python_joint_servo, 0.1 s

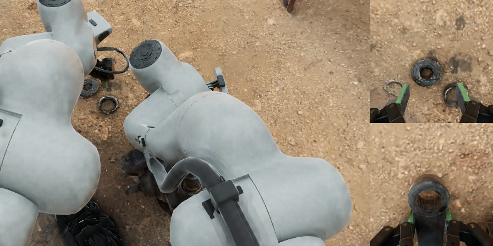R joints 31 45 -4 -93 -22 135 111, 620 10 13, 12 -28 -95, -90 -43 1, 44. L joints -21 41 26 -101 -26 139 11, 667 291 43, 4 0 -100, 17 -99 0, 77. Camera 52 -56 1105, 46 8 -89, 17 -99 0
right.servo_j([0.548, 0.792, -0.066, -1.629, -0.382, 2.351, 1.941])
right.gripper.move(0.044)
left.servo_j([-0.374, 0.721, 0.459, -1.768, -0.452, 2.431, 0.184])
left.gripper.move(0.077)

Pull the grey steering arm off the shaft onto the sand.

right.servo_j([0.543, 0.799, -0.067, -1.616, -0.379, 2.361, 1.946])
right.gripper.move(0.005)
left.servo_j([-0.357, 0.739, 0.462, -1.742, -0.447, 2.423, 0.187])
left.gripper.move(0.076)
